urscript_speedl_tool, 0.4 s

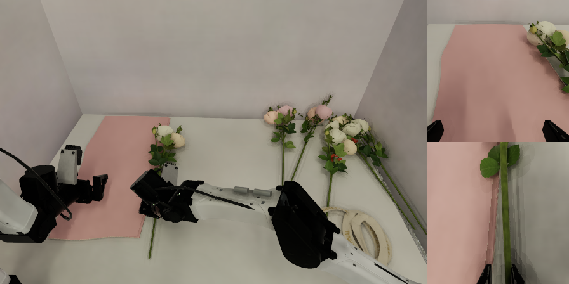R -161 673 491, -38 70 60, 90 44 6, 19. L -347 613 535, 17 37 91, 99 -5 -16, 93. Camera 691, 1 66 75, 100 -1 0

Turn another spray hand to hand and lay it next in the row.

speedl(in_tool([0.037, -0.037, -0.041, 0.08, 0.03, 0.03]), a=5) # right
rq_move(186) # right
speedl(in_tool([0.000, 0.000, 0.000, 0.00, 0.00, 0.00]), a=5) # left
rq_move(0) # left
